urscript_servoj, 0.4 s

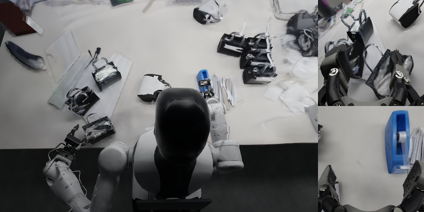R joints -90 -75 90 -126 -73 1 63, 451 -232 198, 79 15 -59, 17 -99 -3, 120. L joints 152 -74 -153 -111 93 -50 56, 163 476 318, 90 -40 -17, -44 -80 -42, 66. Camera -45 52 1327, 32 0 -95, -1 -100 0
servoj([-1.5739, -1.3053, 1.5680, -2.2038, -1.2828, 0.0209, 1.0983]) # right
rq_move(0) # right
servoj([2.6596, -1.2937, -2.6652, -1.9331, 1.6226, -0.8774, 0.9772]) # left
rq_move(114) # left

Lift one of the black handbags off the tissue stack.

servoj([2.7804, -1.2652, -2.5672, -1.7480, 1.7304, -0.7235, 1.1842]) # left
rq_move(127) # left
